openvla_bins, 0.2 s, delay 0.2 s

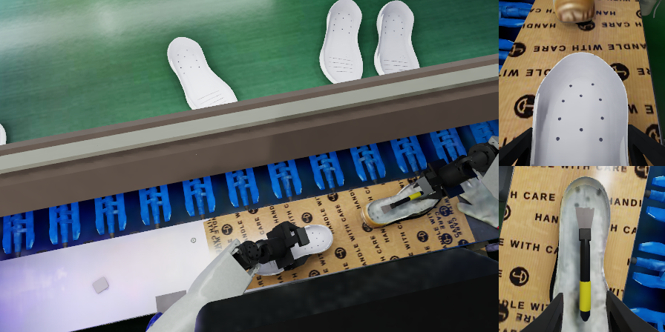R 473 71 1078, -39 46 79, -39 -87 31, 35. L 149 216 1105, 77 -3 64, 31 89 -33, 77. Camera 793, 0 -35 -94

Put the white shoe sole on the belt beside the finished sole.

128 128 128 128 128 128 102 110 114 88 129 125 119 187
